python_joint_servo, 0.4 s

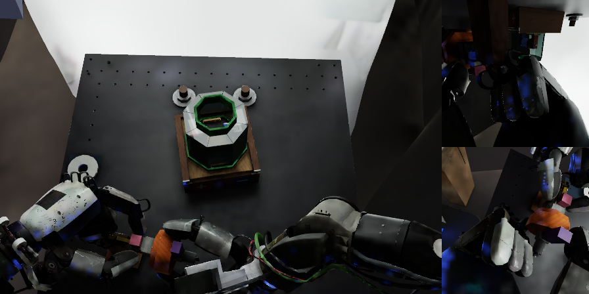R joints -26 -75 53 30 -46 101, 325 55 72, 70 50 -51, 67 -19 72, 55, tips 39 111 69, 42 30 76, 23 74 2, 36 73 -13, 47 71 -29. L joints 69 -54 53 -6 -64 18, 337 99 89, -23 -95 -22, 97 -24 1, 21, tips 34 -95 76, 32 -46 78, 25 -73 17, 41 -70 5, 56 -67 -8. Camera 165 -14 701, 46 -1 -89, -2 -100 0
right.servo_j([-0.453, -1.302, 0.916, 0.523, -0.805, 1.767])
right.gripper.move(0.055)
right.move_thumb(0.039, 0.111, 0.069)
right.move_index(0.042, 0.030, 0.076)
right.move_middle(0.023, 0.074, 0.002)
right.move_ring(0.036, 0.073, -0.013)
right.move_little(0.047, 0.071, -0.029)
left.servo_j([1.197, -0.936, 0.933, -0.104, -1.125, 0.321])
left.gripper.move(0.021)
left.move_thumb(0.034, -0.095, 0.076)
left.move_index(0.032, -0.046, 0.078)
left.move_middle(0.025, -0.073, 0.017)
left.move_ring(0.041, -0.070, 0.005)
left.move_little(0.056, -0.067, -0.008)

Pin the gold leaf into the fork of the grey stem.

right.servo_j([-0.452, -1.302, 0.916, 0.523, -0.805, 1.768])
right.gripper.move(0.010)
left.servo_j([1.193, -0.928, 0.930, -0.100, -1.126, 0.308])
left.gripper.move(0.028)
left.move_index(0.032, -0.045, 0.078)
